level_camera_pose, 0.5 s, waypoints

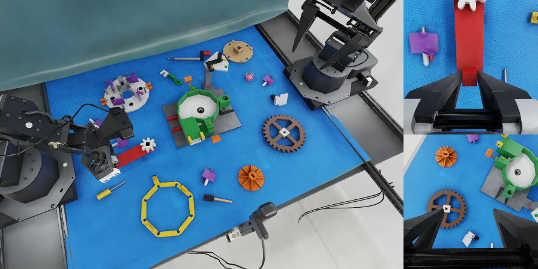R 246 353 382, -44 81 -38, -75 -10 65, 64. L -229 599 229, 20 97 12, 52 0 -86, 17. Camera 646, 2 89 46, 100 -2 0
R562588345456581462425490565064 L443650307520597512552500414017

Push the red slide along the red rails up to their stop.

R562588345456581462425489565064 L444649308522597513551500414000
